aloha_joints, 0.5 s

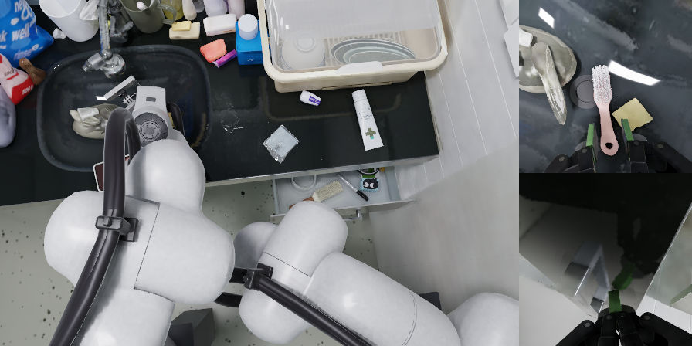R joints 54 71 2 -126 -91 112 90, 303 -222 -200, 68 -62 -39, 50 0 87, 0. L joints -38 47 23 -123 -45 187 -15, 617 274 -33, 40 22 -89, 60 -80 8, 34. Camera 225 14 990, 20 -2 -98, -11 -99 0
[-0.659, 0.825, 0.407, -2.138, -0.787, 3.258, -0.266, 0.39, 0.936, 1.240, 0.028, -2.203, -1.588, 1.961, 1.575, 0.00]

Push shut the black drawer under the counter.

[-0.677, 0.809, 0.424, -2.153, -0.787, 3.244, -0.271, 0.39, 0.881, 1.235, -0.043, -2.129, -1.651, 2.014, 1.494, 0.00]
